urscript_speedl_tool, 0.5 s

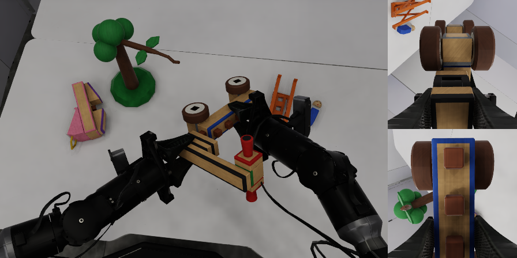R 87 582 247, -48 58 66, 17 80 -58, 31. L -11 551 166, 72 31 63, -17 -79 58, 31. Camera 870, 0 94 35, 100 0 0

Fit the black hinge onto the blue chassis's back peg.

speedl(in_tool([0.000, 0.000, 0.000, 0.00, 0.00, 0.00]), a=5) # right
rq_move(204) # right
speedl(in_tool([-0.002, -0.002, -0.002, 0.00, 0.00, 0.00]), a=5) # left
rq_move(205) # left
